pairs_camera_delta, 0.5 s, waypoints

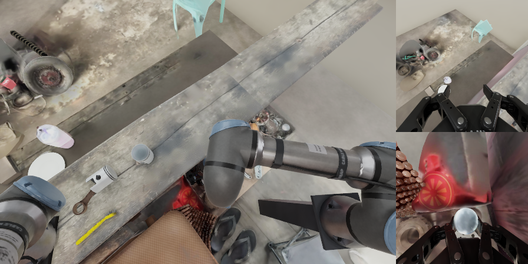R -28 278 1106, -32 46 83, -48 -83 27, 58. L -571 -150 284, -2 -14 99, 100 -2 2, 87. Camera 646, 3 -32 -95

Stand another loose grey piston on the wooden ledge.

R: position x=+97 y=-16 z=-182 rotation rx=+0.0 ry=+0.6 rz=+2.2 grip=-40
